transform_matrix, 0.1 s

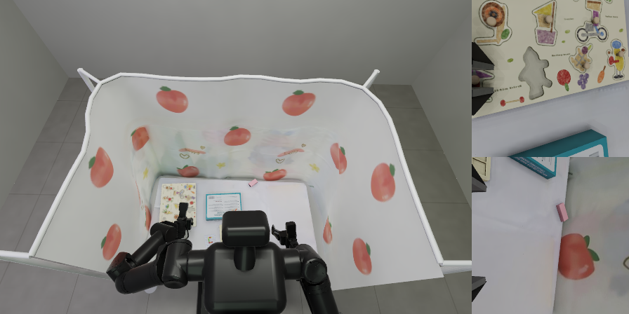R 251 -229 146, 80 12 -59, 14 -99 -1, 86. L 317 303 28, 48 -5 -88, -10 -100 0, 20. Camera -112 40 1499, 51 -2 -86, -1 -100 1
right matrix: 0.586 0.142 0.798 0.251 0.072 -0.990 0.123 -0.229 0.807 -0.014 -0.590 0.146; gripper: 0.086
left matrix: 0.874 -0.097 0.477 0.317 -0.085 -0.995 -0.047 0.303 0.479 0.000 -0.878 0.028; gripper: 0.020

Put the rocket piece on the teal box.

right matrix: 0.586 0.144 0.798 0.251 0.074 -0.990 0.124 -0.229 0.807 -0.014 -0.590 0.146
left matrix: 0.873 -0.097 0.477 0.318 -0.085 -0.995 -0.047 0.302 0.480 0.001 -0.877 0.026
